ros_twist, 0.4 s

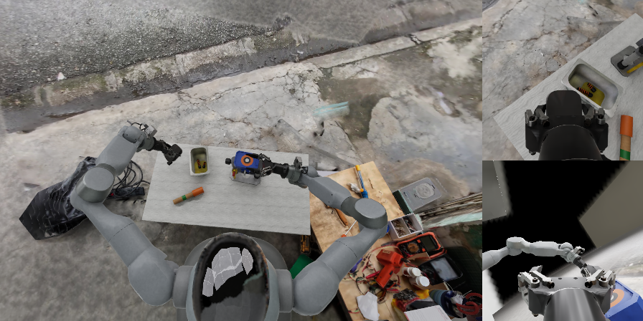R 494 -10 534, 7 97 25, 87 7 -49, 96. L 596 373 344, 21 -42 -88, -66 -73 19, 74. Camera 61 -6 1553, 39 2 -92, 8 -100 1

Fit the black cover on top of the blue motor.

right_twist: {linear: {x: 0.000, y: 0.000, z: 0.000}, angular: {x: 0.00, y: 0.00, z: 0.00}}
right_gripper: {position: 0.096}
left_twist: {linear: {x: -0.043, y: -0.159, z: 0.122}, angular: {x: -0.67, y: -0.19, z: -0.07}}
left_gripper: {position: 0.032}
